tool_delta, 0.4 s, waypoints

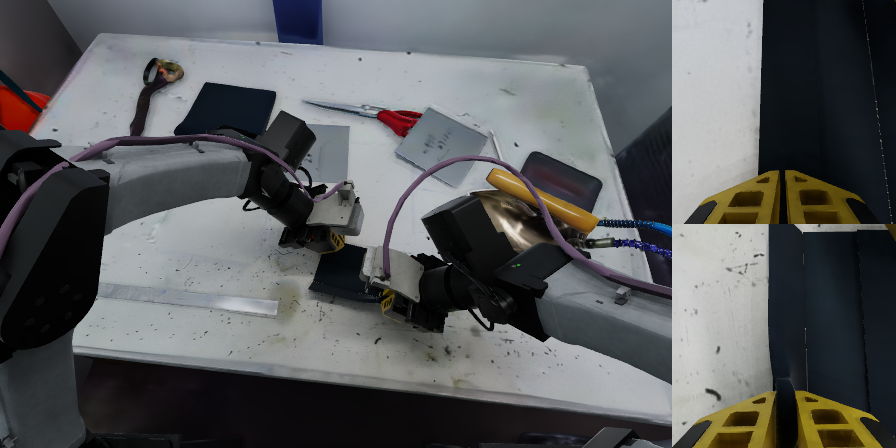R 80 552 171, -54 83 13, 24 1 97, 9. L 1 566 275, 64 75 -17, -24 -2 -97, 3. Camera 600, 0 88 48, 100 0 0

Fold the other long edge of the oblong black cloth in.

R502499500501501500491 L497502504499500500500
